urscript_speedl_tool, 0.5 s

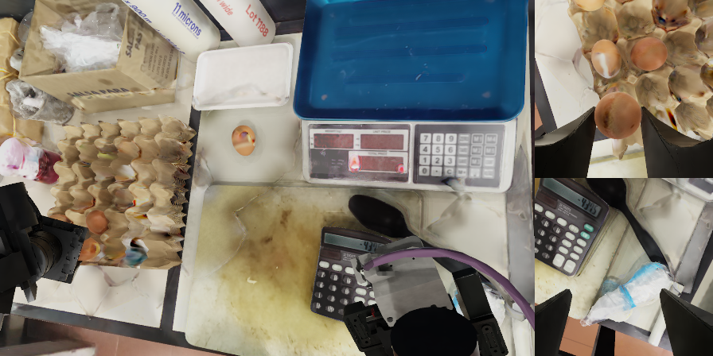R -33 555 -34, -19 76 62, 96 0 29, 81. L -576 577 54, -58 78 22, 32 -3 95, 40. Camera 744, -36 90 23, 93 37 0

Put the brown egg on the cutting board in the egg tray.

speedl(in_tool([0.000, 0.000, 0.000, 0.00, 0.00, 0.00]), a=5) # right
rq_move(19) # right
speedl(in_tool([0.064, -0.014, 0.081, 0.18, 0.37, -0.17]), a=5) # left
rq_move(171) # left
